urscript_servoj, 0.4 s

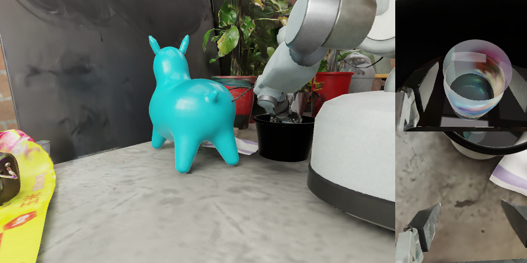R joints -13 25 -46 89 -8 24 -69, 355 -309 207, -17 26 -95, 72 69 5, 70. L joints 67 -73 14 -84 10 7 33, 266 -164 108, 17 -82 -55, -98 -21 0, 69. Camera -193 794 295, 70 -69 -20, -70 -71 0
servoj([-0.2191, 0.4391, -0.7972, 1.5563, -0.1316, 0.4231, -1.2068]) # right
rq_move(78) # right
servoj([1.1665, -1.2806, 0.2458, -1.4745, 0.1710, 0.1238, 0.5734]) # left
rq_move(81) # left

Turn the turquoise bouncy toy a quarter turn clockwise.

servoj([-0.2133, 0.4380, -0.8086, 1.5570, -0.1296, 0.4214, -1.2019]) # right
rq_move(77) # right
servoj([1.1680, -1.2818, 0.2486, -1.4726, 0.1722, 0.1223, 0.5695]) # left
rq_move(63) # left
